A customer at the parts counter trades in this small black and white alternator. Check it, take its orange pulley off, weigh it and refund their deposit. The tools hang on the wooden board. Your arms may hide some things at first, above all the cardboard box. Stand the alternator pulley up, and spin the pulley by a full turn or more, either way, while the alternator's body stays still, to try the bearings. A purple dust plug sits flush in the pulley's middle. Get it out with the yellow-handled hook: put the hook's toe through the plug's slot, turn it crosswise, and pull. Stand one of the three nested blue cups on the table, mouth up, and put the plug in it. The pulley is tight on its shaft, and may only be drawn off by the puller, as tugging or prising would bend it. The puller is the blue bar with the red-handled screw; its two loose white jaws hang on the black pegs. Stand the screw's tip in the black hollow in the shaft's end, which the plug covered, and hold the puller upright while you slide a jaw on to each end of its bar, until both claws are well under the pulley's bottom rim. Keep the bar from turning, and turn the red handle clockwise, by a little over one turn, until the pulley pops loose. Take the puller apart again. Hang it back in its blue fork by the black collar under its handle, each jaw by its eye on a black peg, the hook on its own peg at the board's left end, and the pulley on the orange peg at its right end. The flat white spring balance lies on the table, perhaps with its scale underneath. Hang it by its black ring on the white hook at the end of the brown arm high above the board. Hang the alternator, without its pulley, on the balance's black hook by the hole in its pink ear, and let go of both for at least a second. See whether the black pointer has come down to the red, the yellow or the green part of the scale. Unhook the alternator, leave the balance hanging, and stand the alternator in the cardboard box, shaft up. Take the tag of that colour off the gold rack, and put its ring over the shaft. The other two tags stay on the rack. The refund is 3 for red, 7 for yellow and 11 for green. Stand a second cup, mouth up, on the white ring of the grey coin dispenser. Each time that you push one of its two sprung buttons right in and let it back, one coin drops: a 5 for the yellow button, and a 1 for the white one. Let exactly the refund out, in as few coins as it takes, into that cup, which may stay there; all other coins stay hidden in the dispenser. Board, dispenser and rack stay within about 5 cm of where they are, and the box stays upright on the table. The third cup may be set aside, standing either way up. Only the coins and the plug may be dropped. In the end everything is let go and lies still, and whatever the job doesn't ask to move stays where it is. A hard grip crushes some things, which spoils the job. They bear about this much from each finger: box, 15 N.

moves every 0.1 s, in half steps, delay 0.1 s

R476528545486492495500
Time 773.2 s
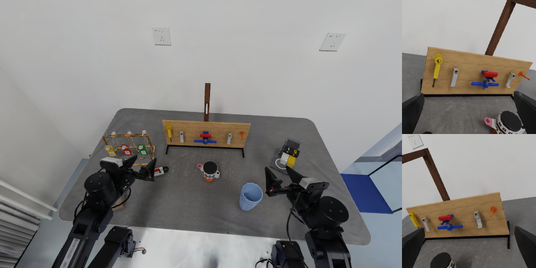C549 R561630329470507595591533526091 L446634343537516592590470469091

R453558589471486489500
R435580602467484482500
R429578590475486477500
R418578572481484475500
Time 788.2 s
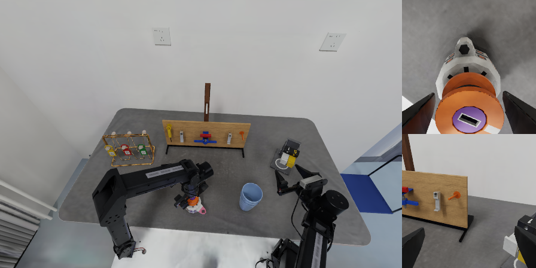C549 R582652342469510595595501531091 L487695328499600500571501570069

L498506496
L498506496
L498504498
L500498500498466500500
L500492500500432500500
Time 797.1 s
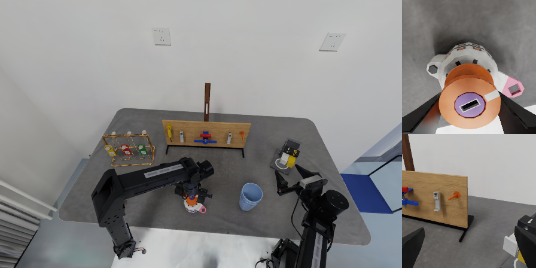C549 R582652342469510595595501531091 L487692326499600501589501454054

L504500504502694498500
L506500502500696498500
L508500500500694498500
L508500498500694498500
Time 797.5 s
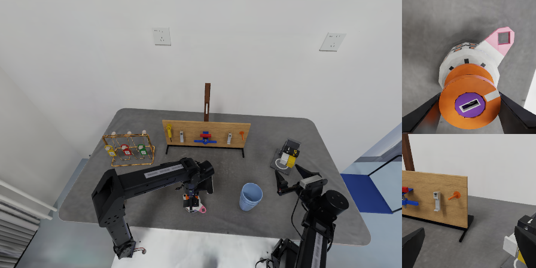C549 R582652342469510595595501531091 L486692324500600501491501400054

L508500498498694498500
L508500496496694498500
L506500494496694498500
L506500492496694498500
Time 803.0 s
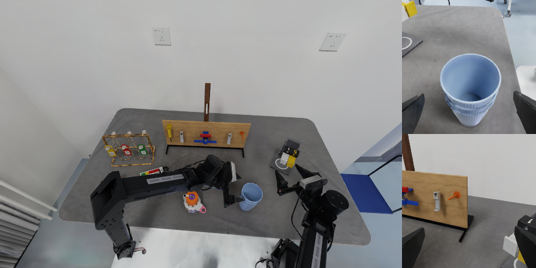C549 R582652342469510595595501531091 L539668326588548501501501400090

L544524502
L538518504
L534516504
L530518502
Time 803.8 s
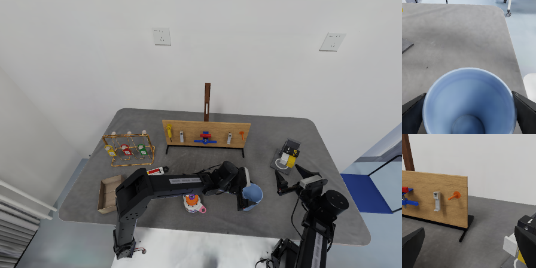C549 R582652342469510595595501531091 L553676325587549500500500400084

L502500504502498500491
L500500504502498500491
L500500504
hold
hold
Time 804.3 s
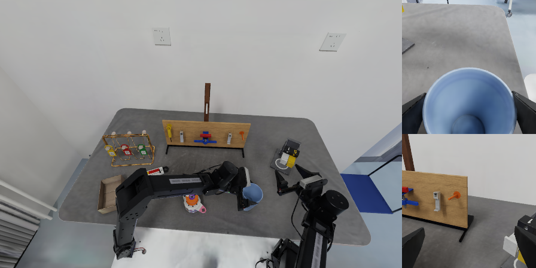C549 R582652342469510595595501531091 L553675325587548501501500400084

hold
hold
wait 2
L500482500
L500464500
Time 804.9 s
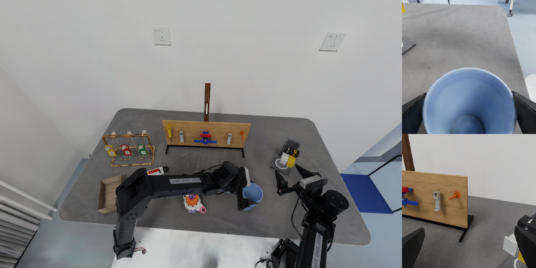C549 R582652342469510595595501531091 L553675325587549501501501400084

L498436500
L498416498
L496408496
L494410494
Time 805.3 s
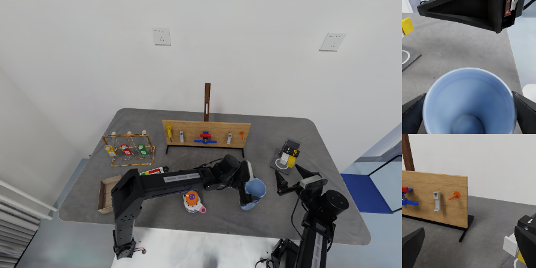C549 R582652342469510595595501531091 L554663326588548502502502400084

L492412498
L490412503498498502490
L482444543498488502490
L474474581496478504490
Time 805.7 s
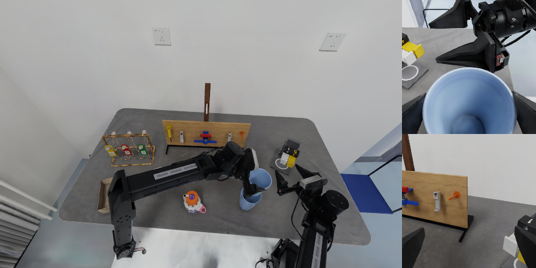C549 R582652342469510595595501531091 L554646328588547503502503400084

L471498606496472504490
L473508602496472504490
L482504577496478502490
L485500563496482500490
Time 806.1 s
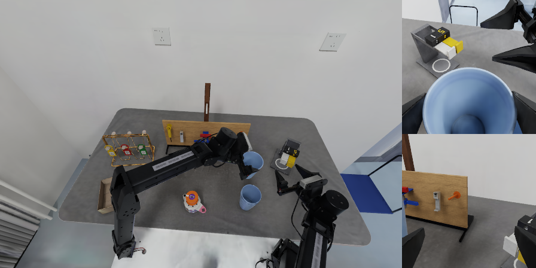C549 R582652342469510595595501531091 L549644347586548518519503402084

R444502503500478500500 L490498541496488500490
R388502506500456500500 L491500526496492500490
R358502503500444500500 L497502510
R360502503500446500500
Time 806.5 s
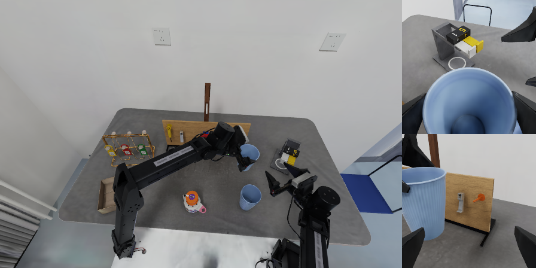C549 R568652343451509586587502549091 L547644355584548524527502404084

R416498504502468500500
R474496503504490498500
R502496504
hold
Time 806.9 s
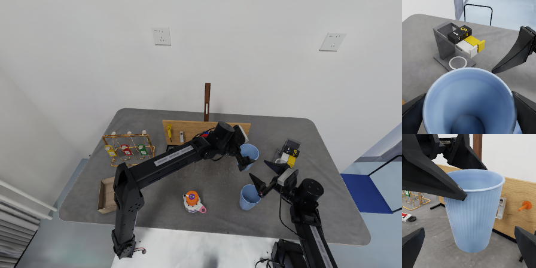C549 R554653343435509575576502565091 L547644355584549525527501404084

hold
hold
hold
hold
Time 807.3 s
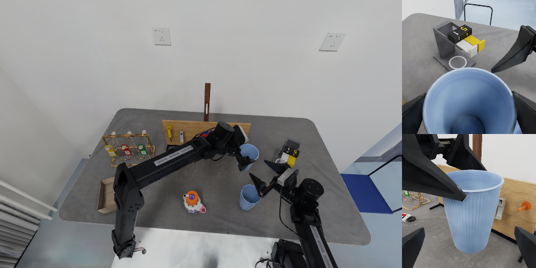C549 R554652344435509575576502565091 L547644355584549524527501404084

hold
R481500523
R464502546502500502500
R459502554504502504500
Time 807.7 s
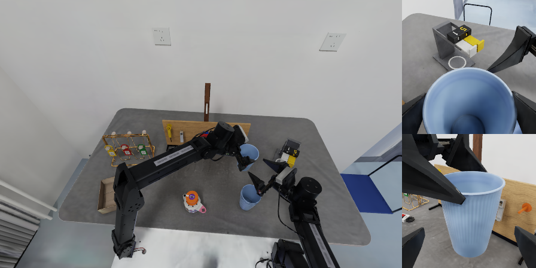C549 R553652345435509575576501565091 L547644355584549524527501404084

R463498554506502504500
R468494546506502502500
R472496540
R483498523500502502472
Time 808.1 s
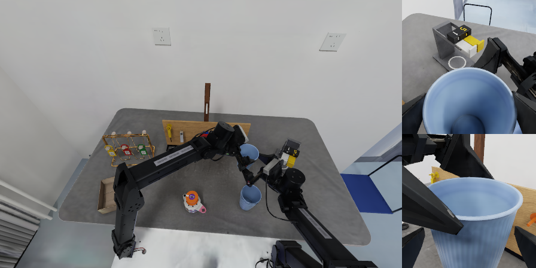C549 R544654356435507575575499566091 L547644355584549524527501404084

R492500508500500502472
R498500502500500502484
R498500500500500502490
R500500500498500502490
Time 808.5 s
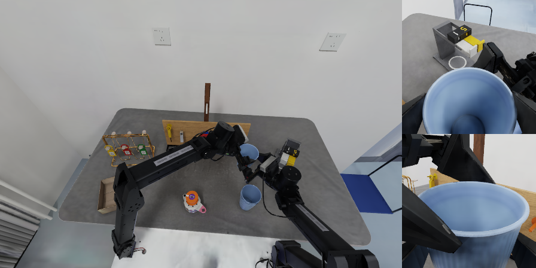C549 R543653358435507576576499565074 L547644355584549524527501404084

R500500500498500502490
hold
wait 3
L500500498502500500514
L500500498502500500508
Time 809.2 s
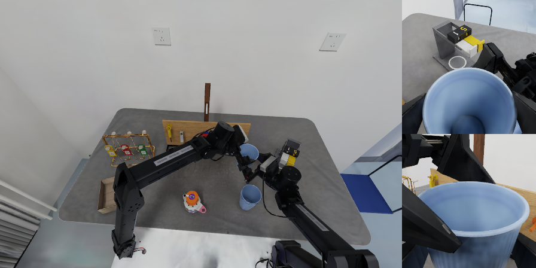C549 R543653358435507575576500565074 L547644355584549524527501404084

L500500498502500500506
hold
L498498502
hold
L468482496
L439466487
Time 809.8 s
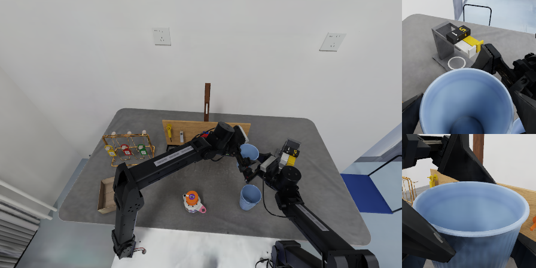C549 R543653358435507575576501565074 L547644354584549524527501404090

L430478462500506500500
L433508441498512500500
R550482499500512498490 L472570423496522502500
R600466499500526498490 L504602420498526500500
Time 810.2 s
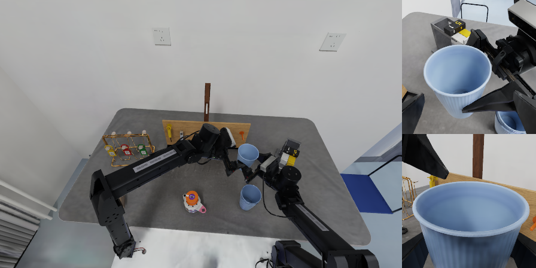C549 R543653358435507575576501565074 L535641349584549523525502403090

R626458497500530498490 L522612419500526498500
R622466496496528500490 L522600423502526496500
R622474496494528500490 L521570441504520494500
R624478493496528500490 L519560451504518494500
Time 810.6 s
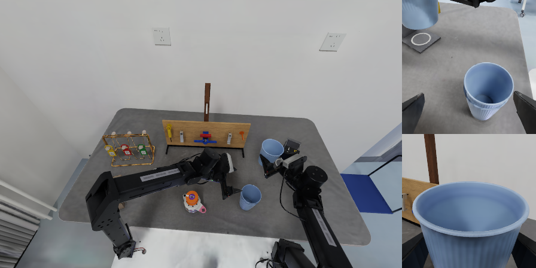C549 R569645358455507589589501545074 L536664332586550508509500400090

R628492495498528500490 L514540467502512496500
R628502495498528500490 L509528478500508498500
R626518497498530500490 L505510490
R624524497500528498490 L504506494
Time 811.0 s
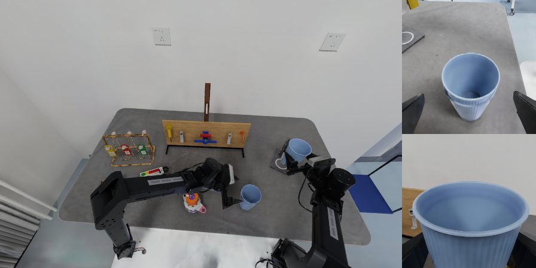C549 R595645357476510597597502524074 L538672326587549503503502400090

R616546498502526498490 L502502496
R610558498504524498490 L502504496
R584576502504514498490 L500502496
R566584505504506496490
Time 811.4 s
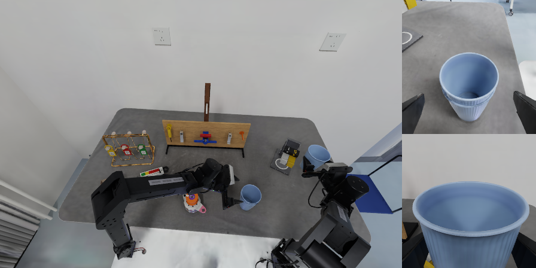C549 R618655357494511599600503506074 L538672326588548502502501400090

R536592508502494496490
R519594511504486496490
R501592512504478496490
R495590510504476496490
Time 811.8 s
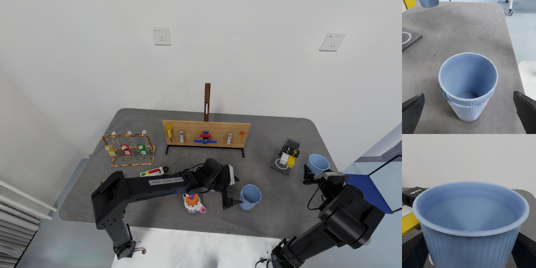C549 R626675359492511599600504508074 L538672326588548502502501400090

R492572508504478494490
R492562506504482496490
R494540504502488496490
R494528502502492498490
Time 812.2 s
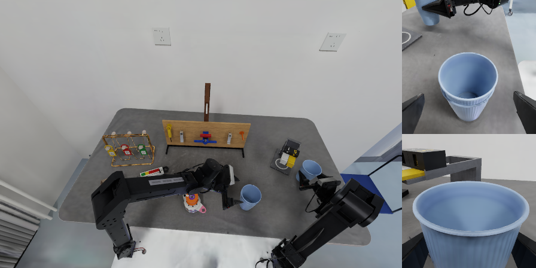C549 R626689361481510598598502519074 L538672326587548502501501400090

R494512500502494498490
R492508496
R492502496
R492504496
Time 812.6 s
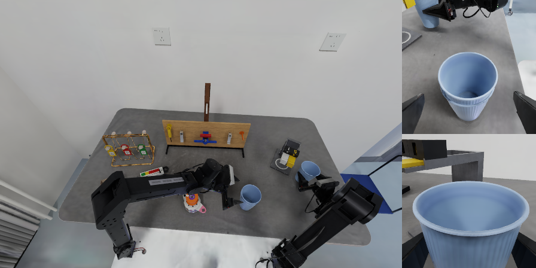C549 R626691362479509597598501521074 L538672325587549502501501400090

R492504496
R492504496
R494504498
R496502500
